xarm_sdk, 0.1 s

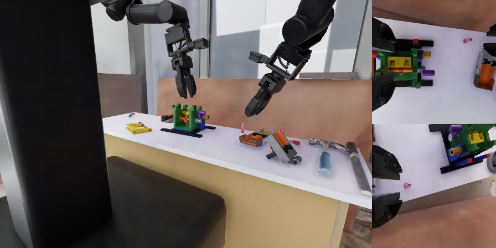R 391 -248 86, 11 50 -86, 97 -23 0, 24. L 310 -3 147, 0 -24 -97, -100 -7 2, 40. Camera -368 -459 231, 80 55 -25, 57 -82 0
right.set_servo_cartesian([391.4, -248.3, 86.1, -179.7, -30.6, 76.7])
right.set_gripper_position(249)
left.set_servo_cartesian([310.1, -3.5, 147.1, 179.0, -13.8, -85.8])
left.set_gripper_position(417)

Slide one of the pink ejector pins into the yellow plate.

right.set_servo_cartesian([394.2, -248.7, 87.1, -179.9, -30.4, 76.9])
right.set_gripper_position(257)
left.set_servo_cartesian([310.3, -3.8, 147.0, 179.0, -13.9, -85.8])
left.set_gripper_position(425)
